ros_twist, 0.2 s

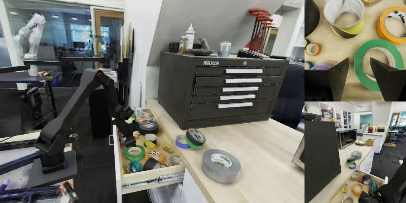R 383 187 -107, 47 -11 -88, -22 -98 0, 42. Camera 96 -539 459, 45 82 -35, 88 -46 5

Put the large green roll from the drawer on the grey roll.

twist: {linear: {x: -0.001, y: 0.000, z: -0.018}, angular: {x: -0.01, y: -0.01, z: 0.03}}
gripper: {position: 0.042}
